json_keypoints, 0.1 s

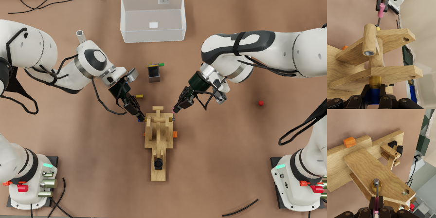R 206 -53 198, -47 61 -64, -80 2 60, 9. L 186 86 162, -64 -58 -51, -64 3 77, 20. Camera -239 -15 1154, 42 1 -91, 0 -100 -1
{"right": {"points": [261.8, -126.2, 274.1, 217.5, -52.9, 188.9, 194.4, -52.4, 206.2]}, "left": {"points": [262.2, 155.1, 223.1, 172.9, 86.4, 177.0, 198.6, 85.2, 146.5]}}

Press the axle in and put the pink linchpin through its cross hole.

{"right": {"points": [263.4, -123.5, 272.2, 215.2, -50.4, 189.6, 199.2, -50.1, 201.6]}, "left": {"points": [262.0, 156.3, 223.5, 180.9, 85.6, 169.4, 194.1, 84.8, 154.4]}}
